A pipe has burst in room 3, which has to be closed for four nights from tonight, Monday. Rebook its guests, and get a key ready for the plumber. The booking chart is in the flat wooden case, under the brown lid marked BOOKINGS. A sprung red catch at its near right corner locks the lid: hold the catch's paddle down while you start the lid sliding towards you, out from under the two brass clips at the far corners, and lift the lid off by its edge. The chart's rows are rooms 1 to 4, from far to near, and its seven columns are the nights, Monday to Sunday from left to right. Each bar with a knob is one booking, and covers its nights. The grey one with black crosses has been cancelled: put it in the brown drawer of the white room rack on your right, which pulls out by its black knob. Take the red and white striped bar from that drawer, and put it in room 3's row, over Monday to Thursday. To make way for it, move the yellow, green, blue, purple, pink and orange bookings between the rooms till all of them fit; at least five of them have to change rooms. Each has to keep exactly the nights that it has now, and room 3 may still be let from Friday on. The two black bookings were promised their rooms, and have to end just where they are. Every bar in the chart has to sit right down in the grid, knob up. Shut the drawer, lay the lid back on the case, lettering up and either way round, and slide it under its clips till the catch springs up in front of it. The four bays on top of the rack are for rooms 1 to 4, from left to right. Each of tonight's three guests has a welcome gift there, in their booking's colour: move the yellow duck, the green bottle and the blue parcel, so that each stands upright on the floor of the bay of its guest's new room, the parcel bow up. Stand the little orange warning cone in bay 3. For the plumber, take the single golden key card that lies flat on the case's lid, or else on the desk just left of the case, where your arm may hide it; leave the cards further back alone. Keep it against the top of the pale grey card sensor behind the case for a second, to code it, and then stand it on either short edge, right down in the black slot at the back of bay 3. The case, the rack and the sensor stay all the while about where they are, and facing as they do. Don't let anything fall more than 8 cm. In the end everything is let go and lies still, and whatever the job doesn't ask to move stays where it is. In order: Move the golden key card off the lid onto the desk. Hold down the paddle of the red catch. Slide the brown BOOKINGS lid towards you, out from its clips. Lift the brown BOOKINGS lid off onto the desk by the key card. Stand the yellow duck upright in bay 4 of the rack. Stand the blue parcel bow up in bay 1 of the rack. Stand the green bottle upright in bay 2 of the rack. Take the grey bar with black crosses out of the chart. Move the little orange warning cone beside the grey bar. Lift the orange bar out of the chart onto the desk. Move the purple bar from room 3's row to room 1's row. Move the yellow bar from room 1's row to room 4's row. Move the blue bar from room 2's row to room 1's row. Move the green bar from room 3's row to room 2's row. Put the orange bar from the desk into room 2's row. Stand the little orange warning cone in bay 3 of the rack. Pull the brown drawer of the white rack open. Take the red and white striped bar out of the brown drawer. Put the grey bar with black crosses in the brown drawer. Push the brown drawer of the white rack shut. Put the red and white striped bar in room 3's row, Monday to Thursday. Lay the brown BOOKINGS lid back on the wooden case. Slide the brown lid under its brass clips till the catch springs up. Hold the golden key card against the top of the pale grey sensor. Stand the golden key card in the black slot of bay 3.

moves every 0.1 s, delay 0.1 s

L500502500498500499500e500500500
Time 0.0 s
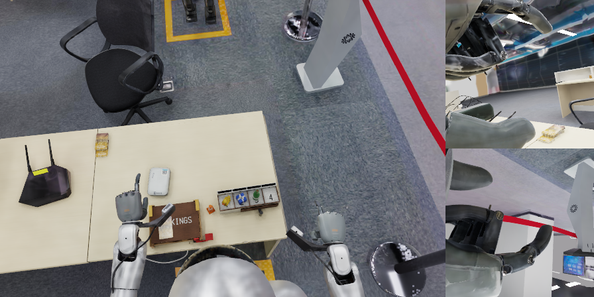C563 R581778328502592539473463589060e597761223 L425765351487567573510575434090e418767241

L501509500494499498500e501500500
L503517498489498496500e502500500
L507525496484499493500e502500500
L510531492480499493500e503500500
L513534487477499494500e503500499
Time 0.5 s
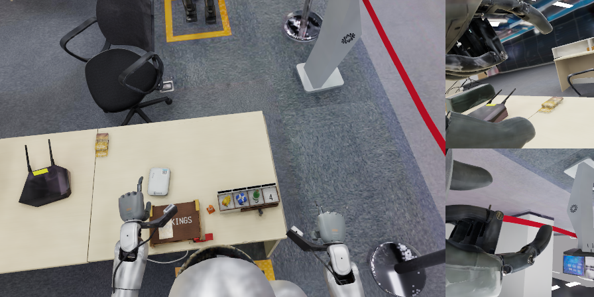C563 R581778328502592539473463589060e597761223 L427774349491581558517558421090e419767241

L516535483475500494500e503500499
L517533479475502495500e504500500
L518529476476503496500e504500500
L517524475479503498500e503500499
L515519477483504499500e502500499
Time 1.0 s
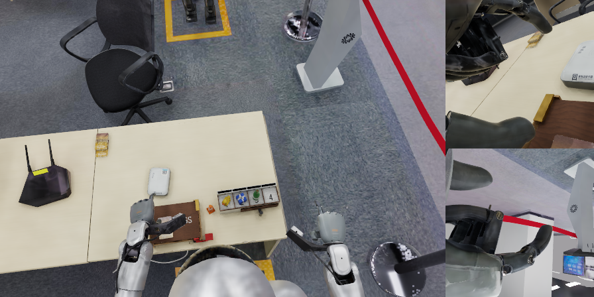C563 R581778328502592539473463589060e597761223 L435792339499599516518515403090e421767241

L512514481487504499500e502500499
L507507489492502500500e502500500
L503502496497501500500e501500500
hold
hold
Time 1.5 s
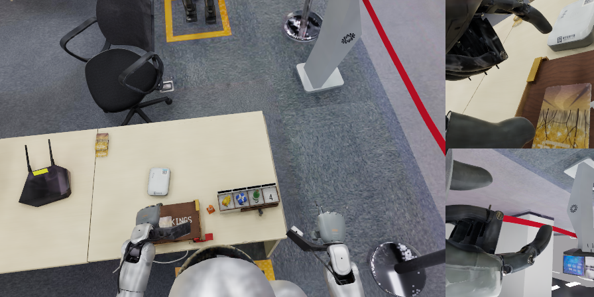C563 R581778328502592539473463589060e597761223 L439798332500600499514499401090e421767240

hold
hold
L500512499500500500460
L500525497500500500460
L500529495499500500461
L500525496499500500477e506500496
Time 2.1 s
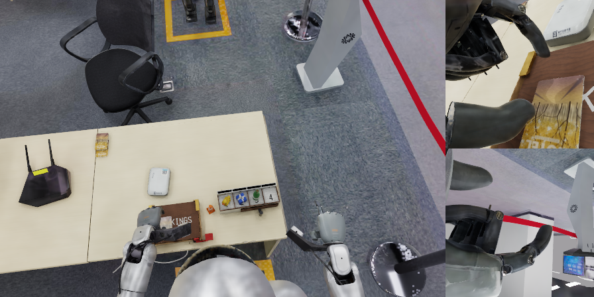C563 R581778328502592539473463589060e597761223 L439803332500600500514500401042e421767240

L500516497499500501492e506500498
L501509498
L500505499
L500505499
L502504492500501500500
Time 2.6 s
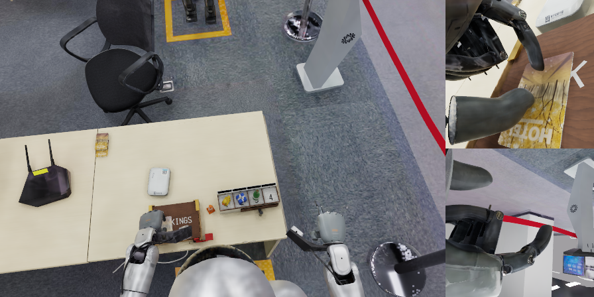C563 R581778328502592539473463589060e597761223 L439809331500600499514499401026e422767238

L503502484500502500500
L503502480
L503502480499502500500
L503502480499503500500
L502503482
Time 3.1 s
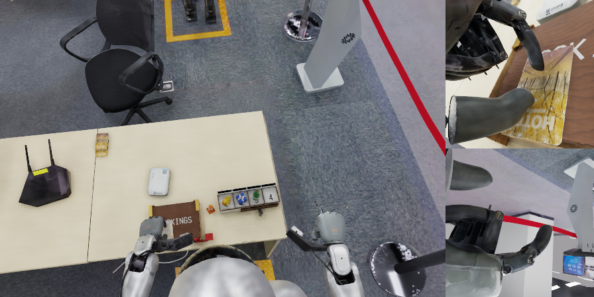C563 R581778328502592539473463589060e597761223 L440809324500600499512499401026e421767233

L502502487
L501500493
L500498497
L500491498
L500484499
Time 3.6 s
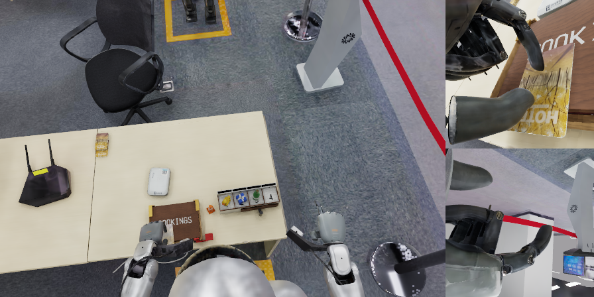C563 R581778328502592539473463589060e597761223 L441808320500600499510499401026e421766229

L499489500
L499497500
hold
hold
L501500495508500501511
L502498491516499502511
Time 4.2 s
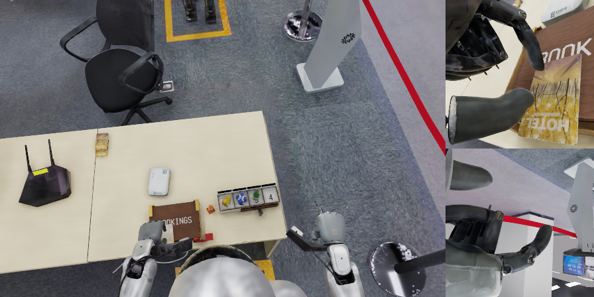C563 R581778328502592539473463589060e597761223 L440804320500600502511502401027e421766227

L505501485517499503524
L505501485516499503521
L505502486514499502511
L504502489512499501500e491495488
L503502490510500501500e490496493
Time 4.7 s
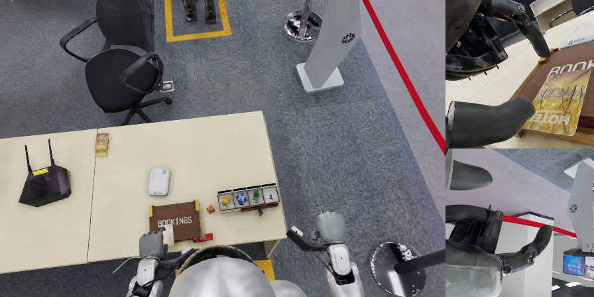C563 R581778328502592539473463589060e597761223 L442803315495595532513533406049e420763216

L502502494505501502500
L502502495505500501500
L502500495509499501500
L503502492509499502500
L503502493507500501500
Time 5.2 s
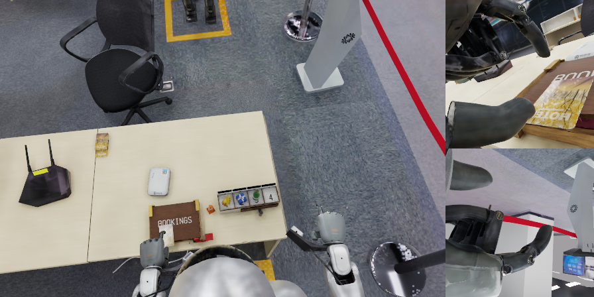C563 R581778328502592539473463589060e597761223 L442802313492588547513547413049e419762214

L502502496e497500500
L501501498
hold
hold
hold
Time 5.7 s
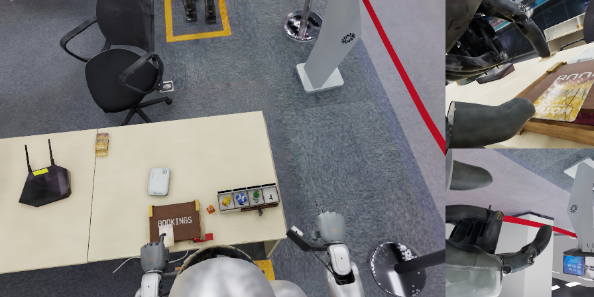C563 R581778328502592539473463589060e597761223 L443803311492586550513551415049e418762213

L501509500
L501518499
L501520500
L501518503
L500511508
L499506512
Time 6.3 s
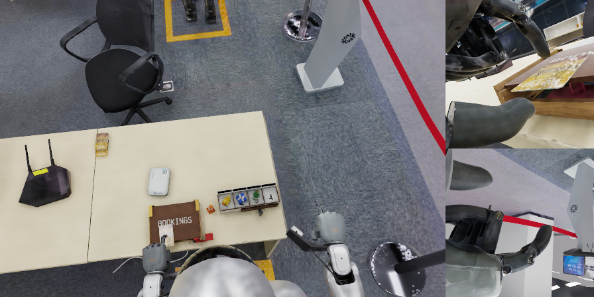C563 R581778328502592539473463589060e597761223 L442810312492586551513551415049e420763217

L499501514
L498499513
L499495506500500500493
L500492500500500500493
L500490498502500501487
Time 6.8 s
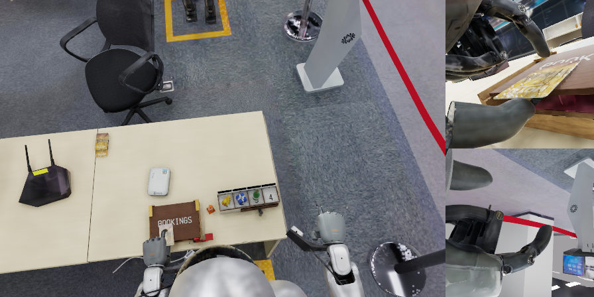C563 R581778328502592539473463589060e597761223 L442809317493586551513551415048e420764221

L499490498504500501489
L499490499504500501486
L499490501504500501490
L499489503505500501486
L499490504505500501490
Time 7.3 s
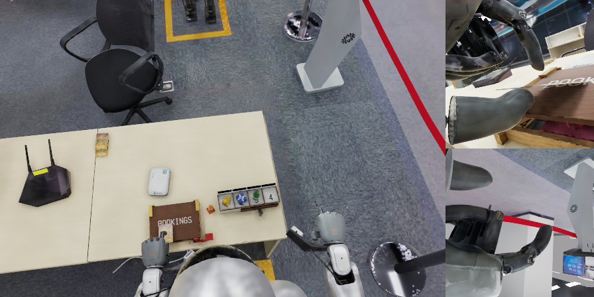C563 R581778328502592539473463589060e597761223 L442804317491582557512557419023e419764219

L499495502503500501482
L499498501501500500486
hold
L499502500
L499502500
